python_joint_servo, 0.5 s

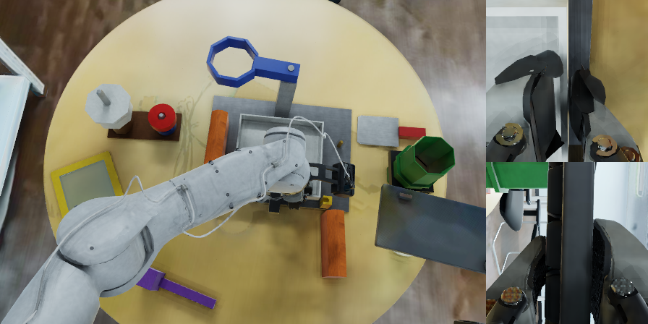R joints -123 -33 102 -81 -115 35 -50, 351 -427 170, 82 58 -1, 0 1 100, 22. L joints 22 -93 -9 -50 39 -34 -58, 446 -74 47, 2 -26 -97, -100 -5 0, 4. Camera 221 22 918, 31 5 -95, 16 -99 0
right.servo_j([-2.139, -0.574, 1.778, -1.418, -2.014, 0.604, -0.876])
right.gripper.move(0.022)
left.servo_j([0.379, -1.618, -0.151, -0.868, 0.673, -0.589, -1.016])
left.gripper.move(0.004)

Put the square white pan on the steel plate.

right.gripper.move(0.000)
left.servo_j([0.393, -1.644, -0.133, -0.807, 0.704, -0.603, -0.969])
left.gripper.move(0.000)
